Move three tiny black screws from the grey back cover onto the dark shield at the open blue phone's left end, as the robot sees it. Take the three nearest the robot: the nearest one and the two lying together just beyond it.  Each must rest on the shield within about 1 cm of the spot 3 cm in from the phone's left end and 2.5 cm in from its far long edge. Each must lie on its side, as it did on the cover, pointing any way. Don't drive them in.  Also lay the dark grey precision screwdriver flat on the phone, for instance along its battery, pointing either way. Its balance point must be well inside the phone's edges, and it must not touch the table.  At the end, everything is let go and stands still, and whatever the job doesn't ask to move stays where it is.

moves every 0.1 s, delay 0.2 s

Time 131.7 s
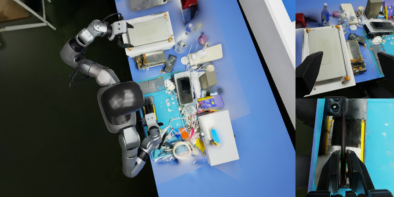C588 R502798239483578560596501526009e481747177 L484734330582558499501498400082e415722306

hold
hold
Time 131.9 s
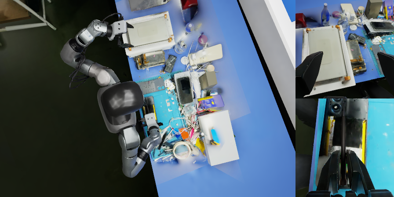C588 R501799239483578560596501526009e481747177 L484734330582558499501498400082e415722306

hold
R500500500500500500514
R500500500500500500512
R500500500500500500510
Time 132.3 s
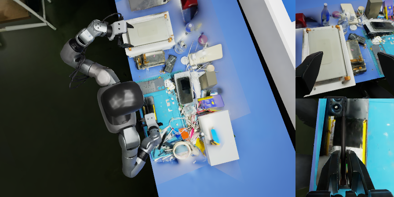C588 R501799239483578560596501526011e481747177 L484734330582558499501498400082e415722306

hold
hold
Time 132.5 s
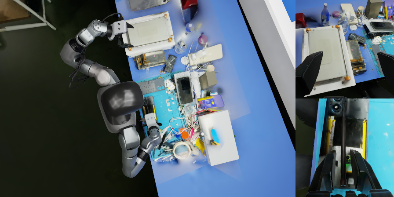C588 R501799239483578560596501526020e481747177 L484734330582558499501498400082e415722306

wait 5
R500493500500498499500
R499486500499497499500
R499481508496487494500
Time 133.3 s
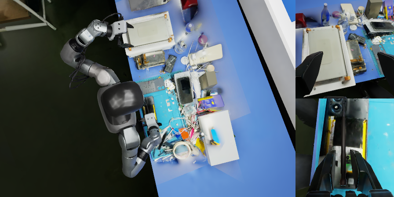C588 R501798239483578560596501527020e481747177 L484734330582558499501498400082e415722306

R497480517494478491500
R495488526492470487500
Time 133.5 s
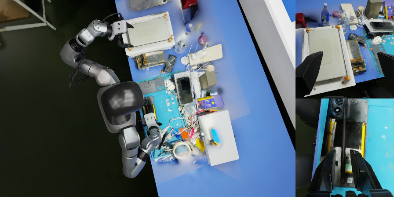C588 R501795240481579558595499532020e484747177 L484734330582558499501498400082e415722306

R490498528490469487500
R489504529488468487500
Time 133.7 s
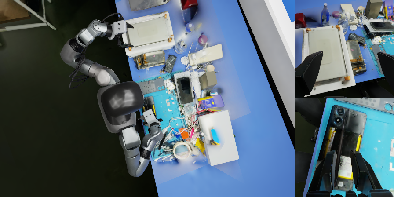C588 R501791245478582552587492549020e492749180 L484734330582558499501498400082e415722306

R488505528488467487500
R490507527487467487500
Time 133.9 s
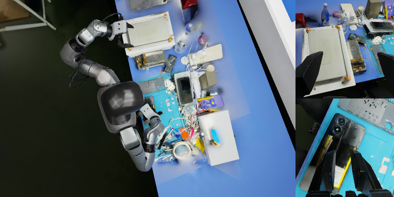C588 R500790252476587543574487566020e501752188 L484734330582558499501498400082e415722306

R491507527487467486500
R494507528487468485500e536488564
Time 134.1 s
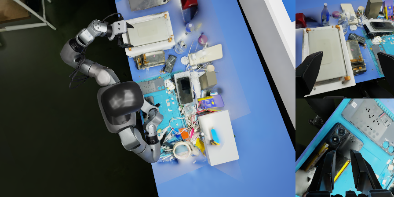C588 R498791257475591533556486581020e509754198 L484734330582558499501498400082e415722306

R497506528488468484500e530480564
R496506527487468485500
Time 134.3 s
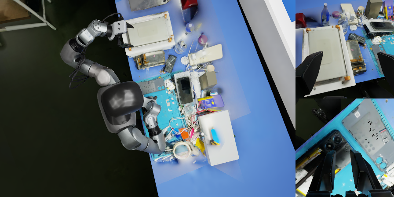C588 R496791263479595523536486592020e516753209 L484734330582558499501498400082e415722306

R496506528488468486500
R498506529490469486500
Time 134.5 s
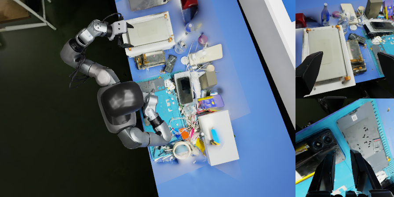C588 R495792270487598511511490599020e520749223 L484734330582558499501498400082e415722306

R501507527491472487500e498473548
R502511520494482491500e497478535
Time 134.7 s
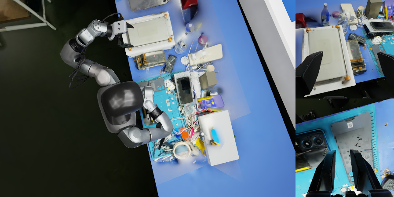C588 R495792273491599505495494600020e520746230 L484734330582558499501498400082e415722306

R502515514496491495500
R500513507498497498500
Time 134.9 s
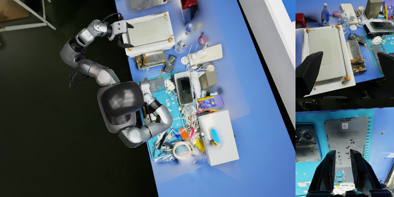C588 R494794277498600500479499598020e519743237 L484734330582558499501498400082e415722306

R503506507
R504500505e502490507
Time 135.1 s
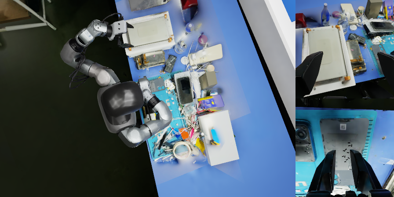C588 R494797278499600497477502597020e518742240 L484734330582558499501498400082e415722306

R503498506e502490506
R503498504
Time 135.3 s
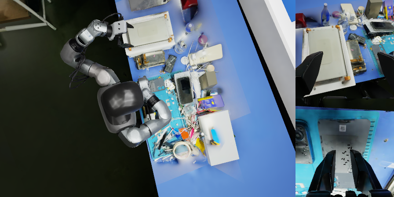C588 R494798278500600497476503597020e518741241 L484734330582558499501498400082e415722306

R502498504
R503497505
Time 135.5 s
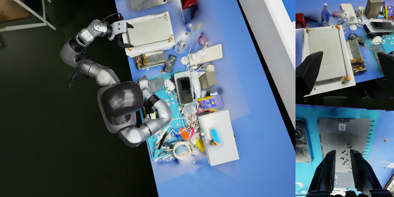C588 R494798278500600497476503597020e518740241 L484734330582558499501498400082e415722306

R503496505
R503496505
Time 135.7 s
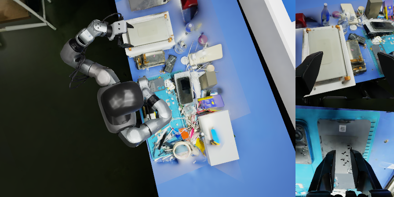C588 R494798278500600497476503597020e518740241 L484734330582558499501498400082e415722306

R503497505
R503497505
R503497505
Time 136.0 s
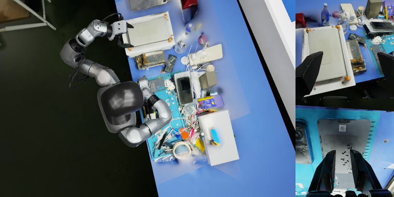C588 R494798278500600497476503597020e518740241 L484734330582558499501498400082e415722306

R502497505
R502496505
R502497503
R502498503
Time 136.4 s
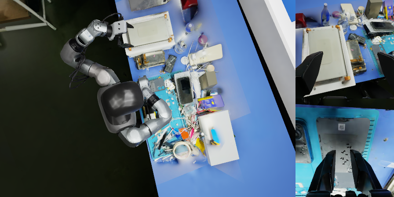C588 R495798278500600497476503597020e518740241 L484734330582558499501498400082e415722306

R501498503
R501498503
R502498503
R502498502
R501498502
R501498503
R501498503
R502498502
R502498503
R501498503
R501498503
R500499504501499500500
R499500506
R498502508501498500500
R498503508501497500500e497493510
